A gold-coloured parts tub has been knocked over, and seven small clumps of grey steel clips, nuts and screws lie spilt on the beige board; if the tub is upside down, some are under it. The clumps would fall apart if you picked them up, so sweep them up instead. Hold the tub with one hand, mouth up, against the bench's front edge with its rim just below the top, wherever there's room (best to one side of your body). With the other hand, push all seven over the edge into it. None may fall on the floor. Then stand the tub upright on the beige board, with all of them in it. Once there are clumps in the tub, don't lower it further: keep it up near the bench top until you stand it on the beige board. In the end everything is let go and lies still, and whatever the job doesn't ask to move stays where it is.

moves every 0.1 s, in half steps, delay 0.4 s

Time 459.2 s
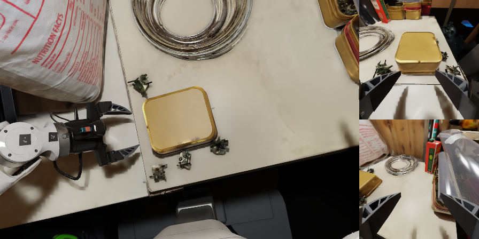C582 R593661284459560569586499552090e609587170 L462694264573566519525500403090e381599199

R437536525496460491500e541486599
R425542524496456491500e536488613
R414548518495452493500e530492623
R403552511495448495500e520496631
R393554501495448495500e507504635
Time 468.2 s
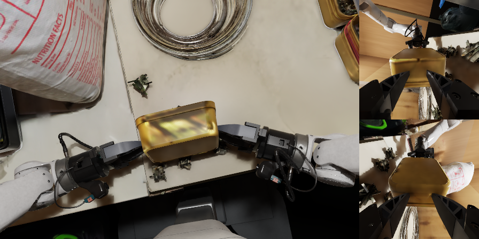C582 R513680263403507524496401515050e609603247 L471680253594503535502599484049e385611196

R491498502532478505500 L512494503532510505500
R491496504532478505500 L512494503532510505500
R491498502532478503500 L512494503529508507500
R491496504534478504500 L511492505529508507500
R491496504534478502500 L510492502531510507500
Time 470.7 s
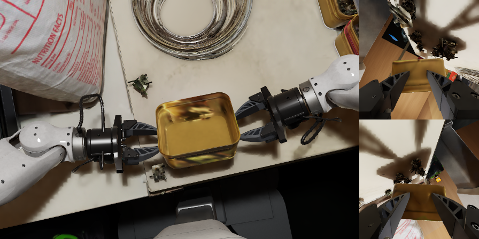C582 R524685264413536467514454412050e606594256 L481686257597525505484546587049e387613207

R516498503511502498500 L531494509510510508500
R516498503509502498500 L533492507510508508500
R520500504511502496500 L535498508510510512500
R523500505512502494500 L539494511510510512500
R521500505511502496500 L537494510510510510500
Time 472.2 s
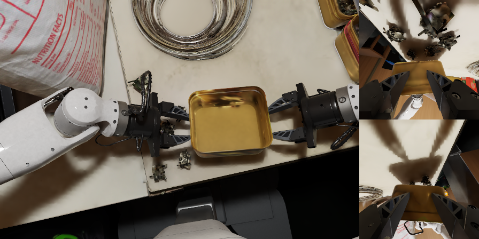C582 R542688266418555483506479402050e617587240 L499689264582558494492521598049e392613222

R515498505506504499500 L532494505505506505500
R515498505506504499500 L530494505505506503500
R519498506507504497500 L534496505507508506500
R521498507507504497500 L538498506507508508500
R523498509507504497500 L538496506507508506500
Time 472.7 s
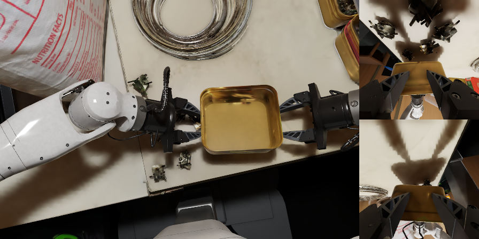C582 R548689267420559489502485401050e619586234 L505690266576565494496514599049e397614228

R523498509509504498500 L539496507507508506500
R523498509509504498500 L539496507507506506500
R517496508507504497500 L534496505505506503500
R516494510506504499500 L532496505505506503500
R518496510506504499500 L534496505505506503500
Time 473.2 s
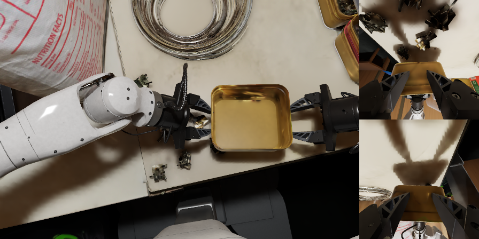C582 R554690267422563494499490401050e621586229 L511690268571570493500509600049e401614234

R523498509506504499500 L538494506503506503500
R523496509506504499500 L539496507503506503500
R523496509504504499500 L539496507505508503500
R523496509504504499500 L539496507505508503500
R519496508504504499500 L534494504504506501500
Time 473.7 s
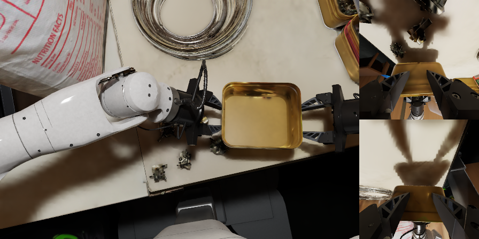C582 R561691268424565500495494400050e622585224 L517691271567574494503505600049e407615239

R517500508 L532500503502506500500
R516504510504504501500 L532506503502506500500
R519510506 L534508504502506500500
R520510504504504501500 L536508502502506500500
R521510507 L536508502502506500500
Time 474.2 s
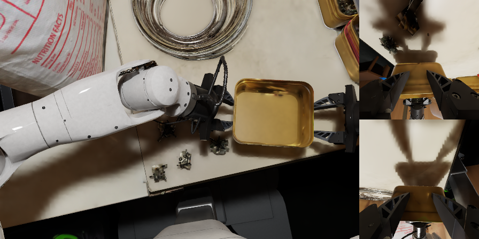C582 R567691269426567504492497400050e622585221 L524692273564577494507502600049e414615245

R521512505502504500500 L536506502502506500500
R515508505 L529504500502506498500
R505514503 L519512496
R497522505 L512522494
R495528503 L508528492
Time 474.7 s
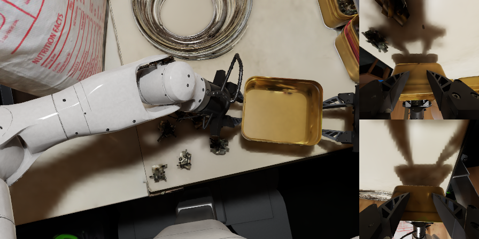C582 R573694270426567508489499401050e622585223 L530695276562578493510501599049e421616248

R496524501 L510522492
R496516501 L510514492
R495510503 L510510492
R495506503 L510506492
R495502503 L510502492
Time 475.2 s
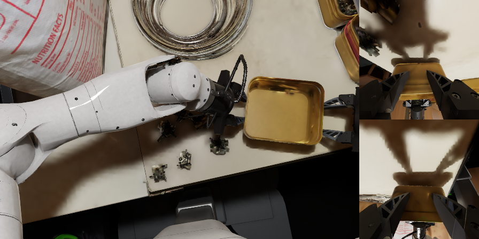C582 R575700270426567509487500401050e620586229 L532700277562578493512500599049e424618249

R503502503 L501500494
R512502503 L491502496
R520494500 L482496498
R525488497 L475488501
R520488502 L481486502
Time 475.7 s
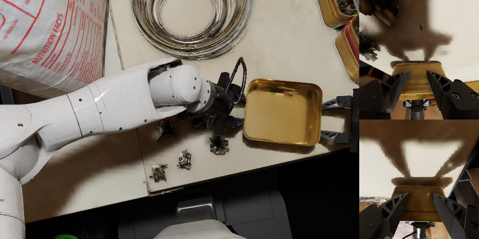C582 R575702270426567509488499401050e619587233 L532702276562578493512500599049e425618249

R513480507 L487482503
R511472507 L489476502
R511470507 L489470502
R511470507 L489470504
R509470506 L489470502
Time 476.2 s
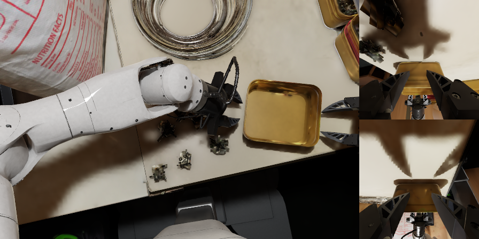C582 R579701269426567508488499401050e620587231 L528700276563578492512500599049e422617248

R509474506 L491472502
R507472506 L493472503
R507470506 L495470503
R507468506 L495468503
R505468505 L493468503
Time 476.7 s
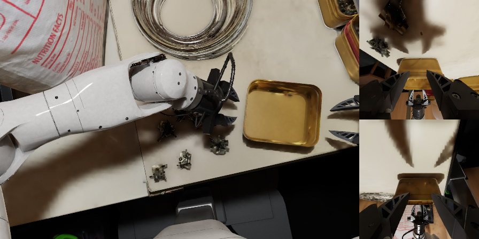C582 R582694269426567508488499401050e622585222 L526694276563578492512500599049e418613249

R505468505 L493468503
R505478505 L496478501
R503490507 L500490502
R501496504
R499498504
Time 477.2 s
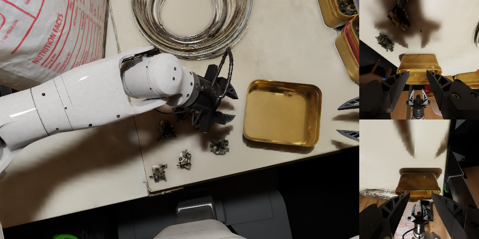C582 R583687268426567508488499401050e623584214 L524687276563578492512500599049e415610249

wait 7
R497500497498516500500
R493502494498532500500
R491502486496538501500
R489502485496540501500
R489502485496540501500
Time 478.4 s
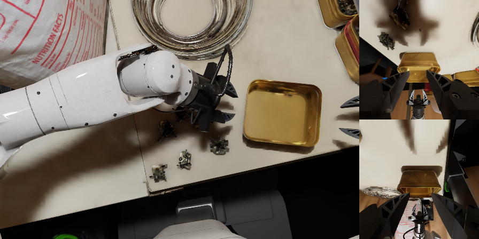C582 R583685269426567511485500401050e623583211 L524685277563578492512500599049e414608249

R489504485495538503500
R489504485495538503500
R487504485493540503500
R487502485493540503495
R487502485495538503495
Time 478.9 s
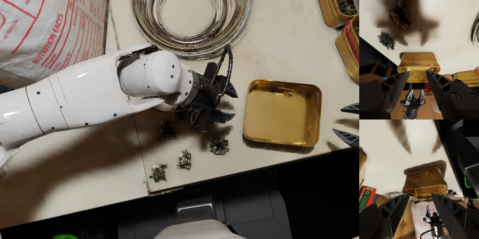C582 R582686268434568533453498412050e621581197 L524685277563578492512500599049e414608249

R487504485495538503500
R487506485495538503500
R487506485495538503500
R487506487495538503500e490496479
R490504492496522501500e496496491
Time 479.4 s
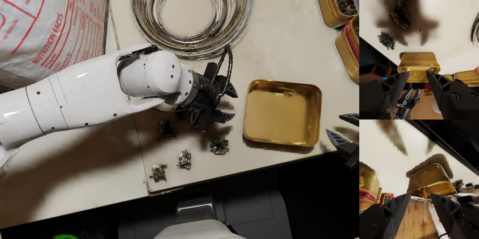C582 R580686267449569552425494434045e618579186 L524685277563578492512500599049e414608249

R488506489496518501500
R493506492498526502500
R488506491497526503500
R490506492495522503500
R491506494496522501500
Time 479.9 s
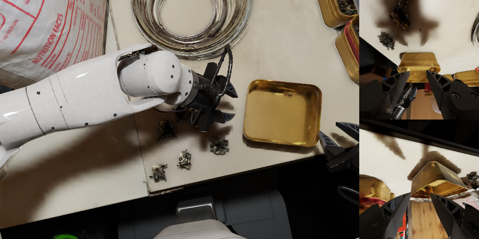C582 R578688265467570563409493459045e615579179 L524685277563578492512500599049e414608249

R491506494498522502500
R491504494497518503500
R493504492497518503500e498510498
R493506494498520502500e498514498
R489506493498522502500
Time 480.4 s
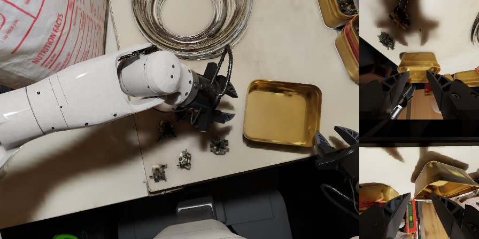C582 R577689264479572566403492478045e613581176 L524685277563578492512500599049e414608249

R489504495498518502500
R489506493497518503495
R491506494498520502495
R492506492498522502500
R491506494497518503500
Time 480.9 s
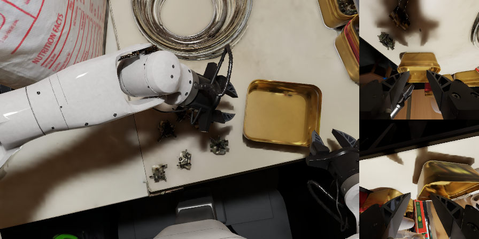C582 R576690263490573568400491495045e612585174 L524685277563578492512500599049e414608249

R493504494497508503500
R497502497
R498502498
hold
hold
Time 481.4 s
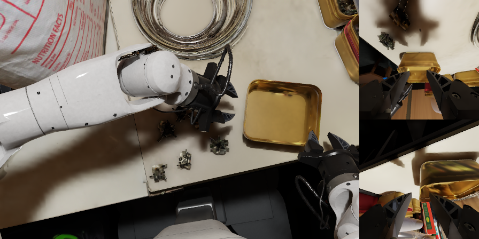C582 R575691262501574568401490511041e609591171 L524685277563578492512500599049e414608249

R499510506
R499518514
R500524518
R502516511
R502516511
R501520515
R500524520
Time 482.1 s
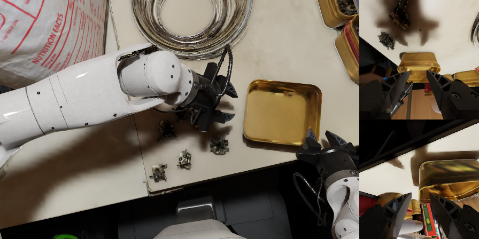C582 R574693264500574567401490512041e610593172 L524685277563578492512500599049e414608249

R499516512
R500516510
R501520513
R502522517
R501516513
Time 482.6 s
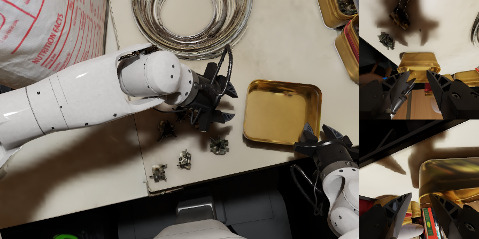C582 R575697268500574567401490512041e610599174 L524685277563578492512500599049e414608249

R499508504
R498504500
R498504498500500498460
R500502498500500498460
R500502498500500500474
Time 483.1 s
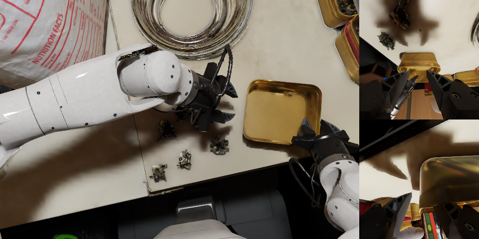C582 R575701271500574567401490512041e610603177 L524685277563578492512500599049e414608249

R500500500500502500494
hold
hold
hold
R500490498
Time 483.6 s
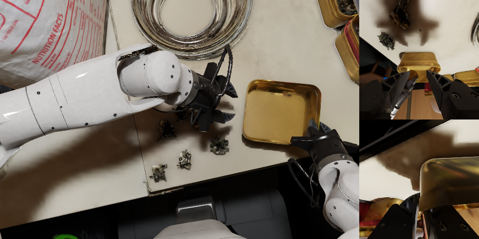C582 R574701271501574567401490512003e610604177 L524685277563578492512500599049e414608249

R500480498
R500470502
R499466504e511474505
R499468504e511474505
R497468503
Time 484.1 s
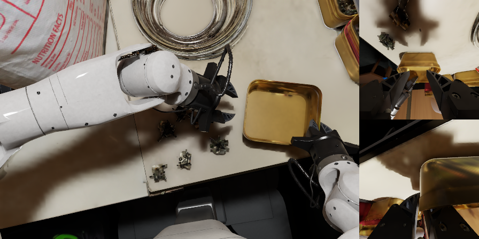C582 R575700271501574567401491512003e610603176 L524685277563578492512500599049e414608249

R499468504
R499470504
R499480504
R500492502
hold
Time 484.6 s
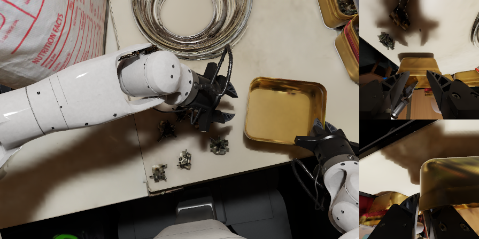C582 R575693270501574567401491513003e611598176 L524685277563578492512500599049e414608249

hold
R501504486500498500497e499488494
R502518443502490502497e496464481
R501530384503480503497e490432469
R496532327497470503497e487410466
R479514301492462507497e484400472
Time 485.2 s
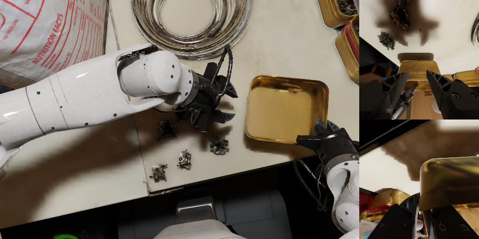C582 R575690270501574567401490512003e611594175 L524685277563578492512500599049e414608249

R472494313492464508497e483410484
R477490366492476507497e489440493
R491496441495490503497e494476499
R497498487
hold
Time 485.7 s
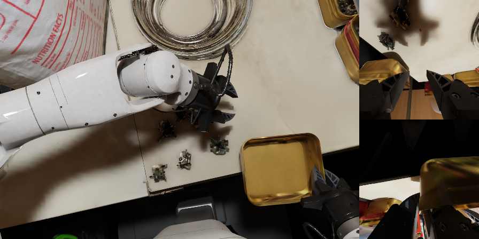C582 R571693237480572567402485487003e609578169 L524685277563578492512500599049e414608249

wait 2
R501510496e499512496
R499540485501502496497e496540489
R492574474499504494497e493574484
R477596466499502494497e489596485
R462600469499498494497e487602493
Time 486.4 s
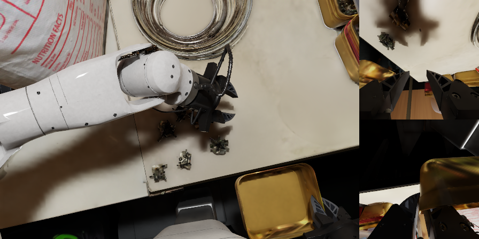C582 R569693225474573563404483480003e608573168 L524685277563578492512500599049e414608249

R456586476499496496497e487592501
R464554486500496498497e490560506
R483524492e495526503
R494506499
hold
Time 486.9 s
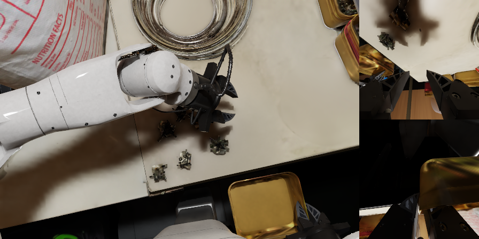C582 R564712219478574563403489480003e606590166 L524685277563578492512500599049e414608249

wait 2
R497506503
R497510505
R497512505
R497512503
R497512503
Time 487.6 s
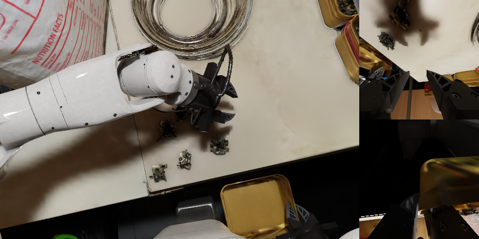C582 R561717218478574563403489479003e605597166 L524685277563578492512500599049e414608249

R498510502
R500508502
R500508502
R499508504
R497508503
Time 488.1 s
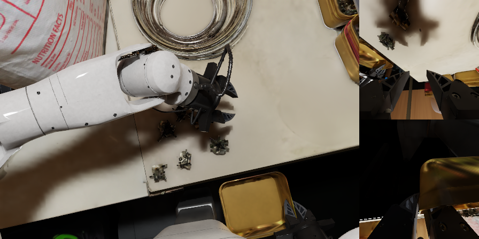C582 R561719219478574563403489479003e604599166 L524685277563578492512500599049e414608249

R498508502
R500508502
R499508504
R499508504498498502497
R497508503
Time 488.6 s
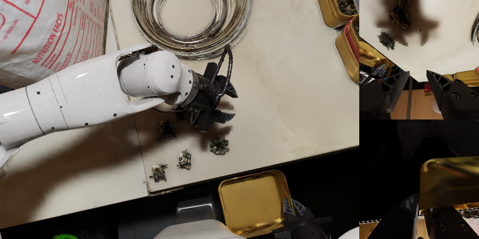C582 R560721220478574563403489479003e603601166 L524685277563578492512500599049e414608249

R499508504
R499506504
R499502504
hold
hold
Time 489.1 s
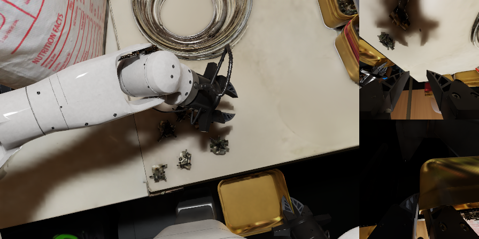C582 R560723221477575562403489478003e603603167 L524685277563578492512500599049e414608249

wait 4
L500500498e500500500
L499502494496498499500e498500500
L499502487492496498500e497502497
L498502483488494497500e495504495
L497504477482492496500e492506492
L496504470479488495500e490506490
L495506468477486495500e489508487
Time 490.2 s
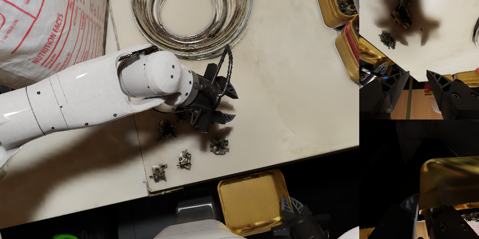C582 R560724221477575562403488478003e603603167 L524685276563577491512502599049e414609249

L496504464473486494500e487508487
L497504460471484493500e485508484
L495502460467482493500e484508482
L495500458463480492500e482510480
L495500460463478492500e482510480
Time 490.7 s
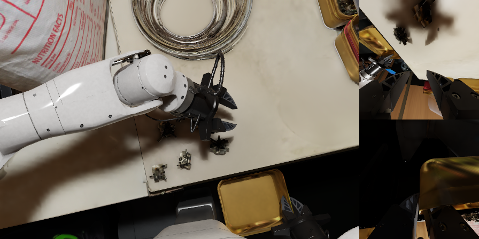C582 R560724221477575562403488478003e603603167 L524685269568572484503519598049e412610247

L495498460461476493500e480510477
L495496460457474492500e481510475
L494494464455472492500e479510475
L491496467454472494500e479508473
L490494471452472495500e479508473
